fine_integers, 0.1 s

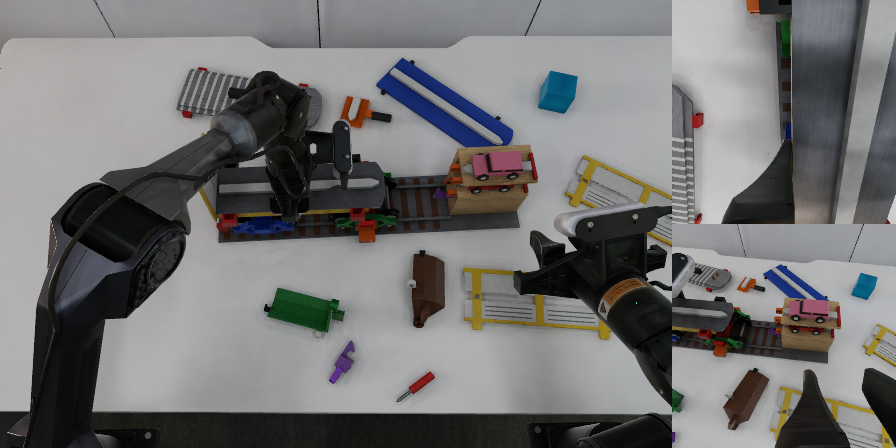R 241 -261 232, 75 14 -65, 17 -98 0, 40. L 387 72 83, -1 1 -100, -100 -3 0, 80. Camera 11 5 845, 38 0 -92, -2 -100 -1
24134,-26132,23203,-27731,-2403,-12804,4028,38730,7203,8262,-22581,21813,139,7956

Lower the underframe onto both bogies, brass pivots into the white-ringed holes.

24133,-26131,23199,-27732,-2403,-12801,4026,38774,7175,8660,-22588,21792,41,3851
